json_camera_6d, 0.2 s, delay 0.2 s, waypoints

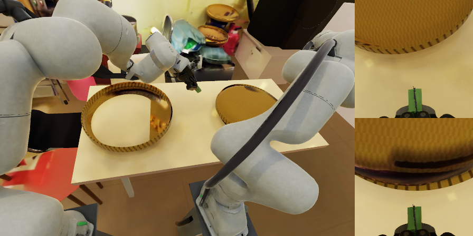R 673 -132 932, -35 64 69, -20 -77 61, 0. L 112 -148 854, 66 55 52, -13 75 -65, 0. Camera 713, 11 -63 -77
{"right": {"position": [0.673, -0.132, 0.932], "rotation": [-0.916, -0.074, -0.395, -0.202, -0.766, 0.611], "gripper": 0.000}, "left": {"position": [0.112, -0.148, 0.854], "rotation": [0.745, -0.357, -0.564, -0.128, 0.753, -0.645], "gripper": 0.000}}

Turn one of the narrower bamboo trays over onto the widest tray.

{"right": {"position": [0.667, -0.141, 0.939], "rotation": [-0.914, -0.072, -0.398, -0.203, -0.770, 0.605], "gripper": 0.000}, "left": {"position": [0.118, -0.145, 0.867], "rotation": [0.748, -0.361, -0.557, -0.114, 0.757, -0.644], "gripper": 0.000}}
